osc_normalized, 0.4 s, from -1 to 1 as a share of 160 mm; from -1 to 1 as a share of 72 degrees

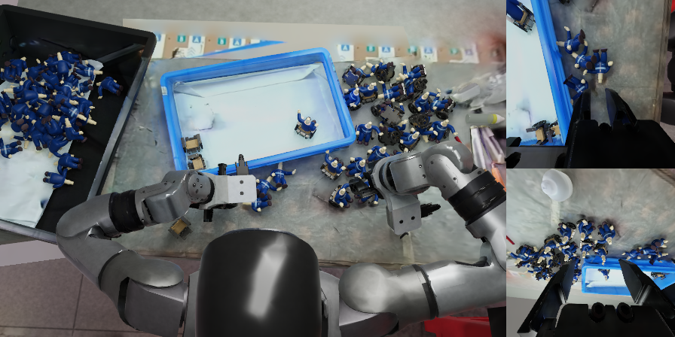R 225 -190 133, 23 9 -97, -36 93 1, 63. L 208 54 53, 13 -45 -88, -99 -2 -14, 20. Camera -13 6 899, 31 2 -95, 4 -100 0

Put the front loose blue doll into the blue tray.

[0.000, 0.000, 0.000, 0.000, 0.000, 0.000, -0.56, -0.013, -0.099, -0.168, -0.011, -0.002, 0.003, 0.52]
